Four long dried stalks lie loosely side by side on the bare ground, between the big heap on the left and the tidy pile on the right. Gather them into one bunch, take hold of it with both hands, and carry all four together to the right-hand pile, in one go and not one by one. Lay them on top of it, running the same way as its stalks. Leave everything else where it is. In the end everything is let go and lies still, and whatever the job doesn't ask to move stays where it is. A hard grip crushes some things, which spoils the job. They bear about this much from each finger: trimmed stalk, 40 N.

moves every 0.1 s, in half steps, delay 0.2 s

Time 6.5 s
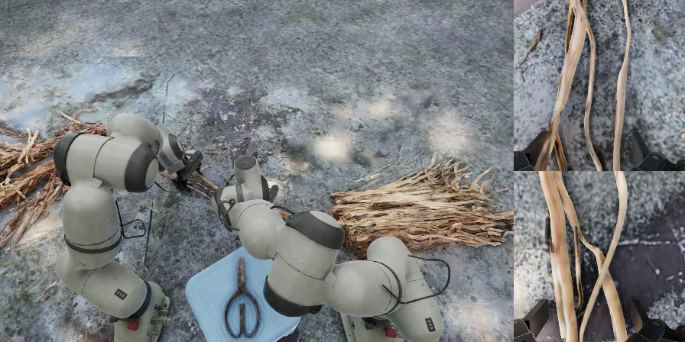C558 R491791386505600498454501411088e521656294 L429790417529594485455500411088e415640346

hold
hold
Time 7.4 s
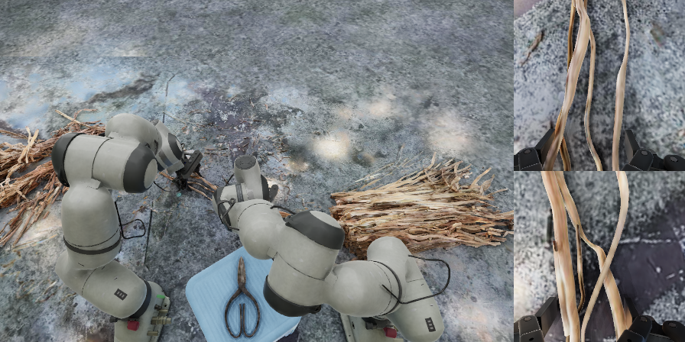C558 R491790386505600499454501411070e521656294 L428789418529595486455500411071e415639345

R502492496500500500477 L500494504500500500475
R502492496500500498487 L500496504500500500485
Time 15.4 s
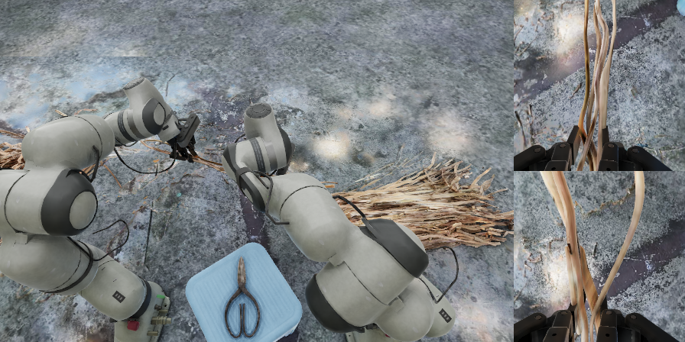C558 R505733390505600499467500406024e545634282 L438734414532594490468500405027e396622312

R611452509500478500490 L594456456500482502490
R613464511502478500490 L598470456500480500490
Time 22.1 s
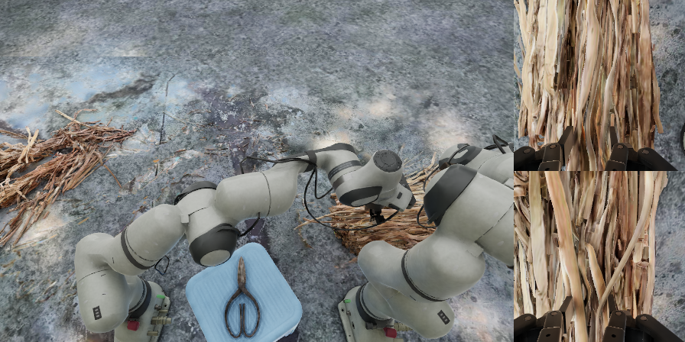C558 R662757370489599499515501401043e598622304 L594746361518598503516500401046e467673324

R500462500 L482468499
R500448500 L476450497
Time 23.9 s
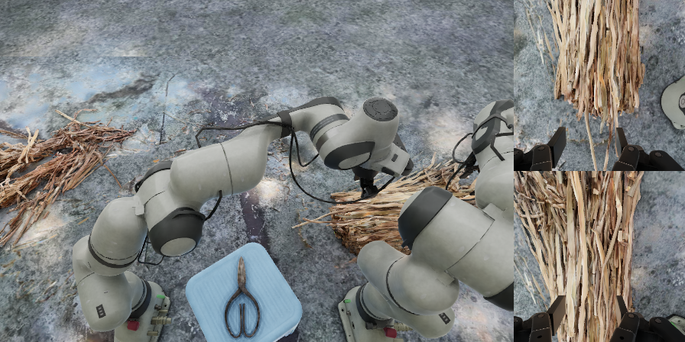C558 R662714370489599499515501401058e583621292 L576704363517599502516500401058e452649323

hold
hold
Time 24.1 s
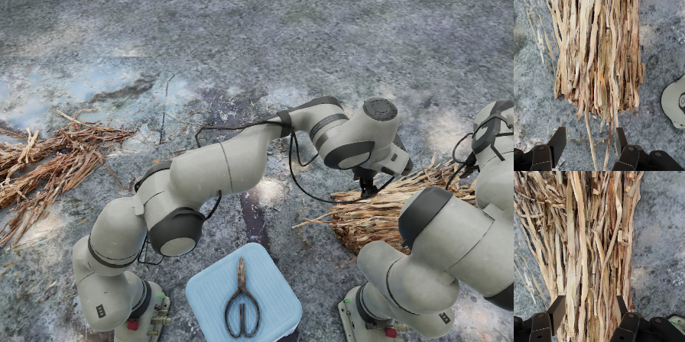C558 R662714370489599499515501401058e583621292 L575704363517599502516500401058e452649323

hold
hold
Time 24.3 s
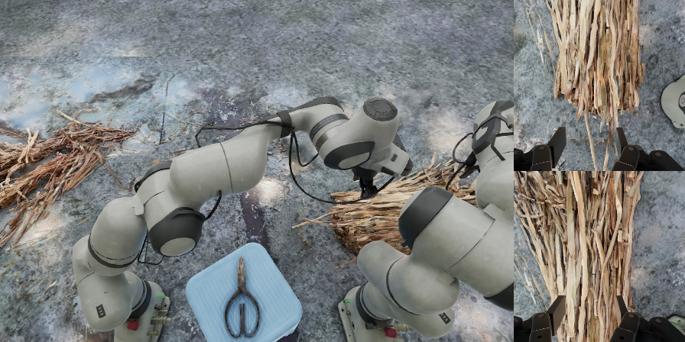C558 R662714370489599499515501401058e583621292 L575704363517599502516500401058e452649323

hold
hold
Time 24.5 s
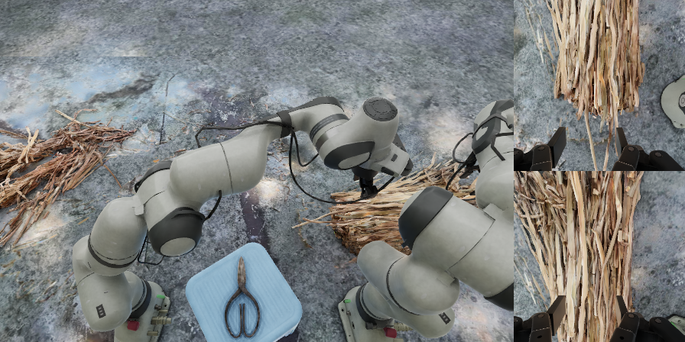C558 R662714370489599499515501401058e583621292 L575704363517599502516500401058e452649323

hold
hold
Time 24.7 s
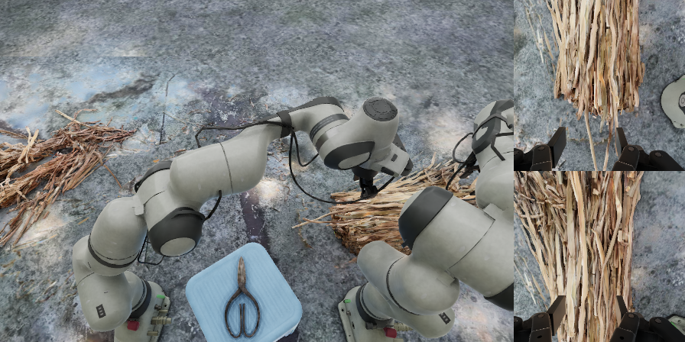C558 R662714370489599499515501401058e583621292 L575704363517599502516500401058e452649323

hold
hold
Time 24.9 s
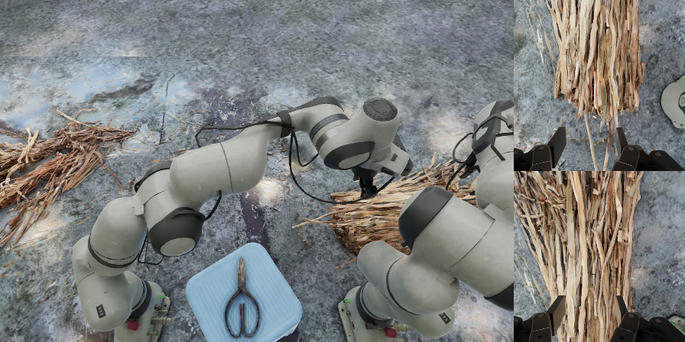C558 R662714370489599499515501401058e583621292 L575704363517599502516500401058e452649323

hold
hold
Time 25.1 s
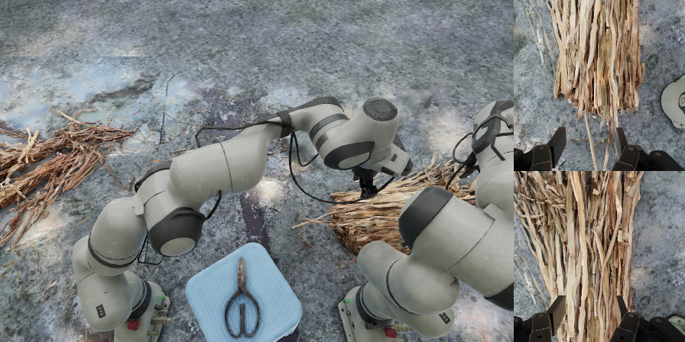C558 R662714370489599499515501401058e583621292 L575704363517599502516500401058e452649323

done
